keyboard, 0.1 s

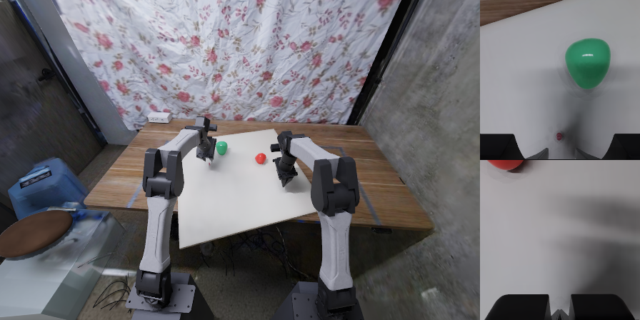R 193 661 537, -4 98 22, 99 0 14, 0. L -158 646 685, 8 83 55, 99 0 -14, 32. Camera 712, 0 69 73, 100 0 0

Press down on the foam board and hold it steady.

R> f4
